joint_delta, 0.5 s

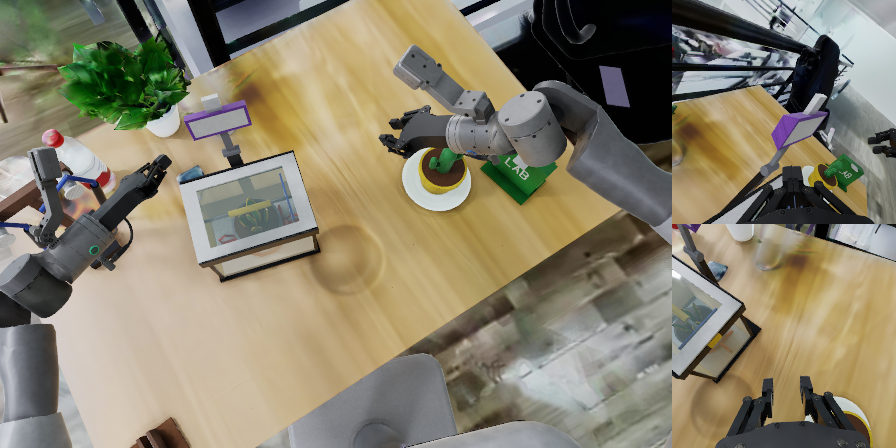R joints 85 50 -85 -96 87 47 0, 547 -77 309, 49 51 -71, 72 -69 0, 26. L joints -19 57 14 -82 -87 34 -32, 557 286 322, 70 -70 -13, -48 -60 64, 0. Camera 177 83 1025, 31 -6 -95, -18 -98 0

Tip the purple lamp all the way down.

R500500500500500500500501 L214453658634738557351500
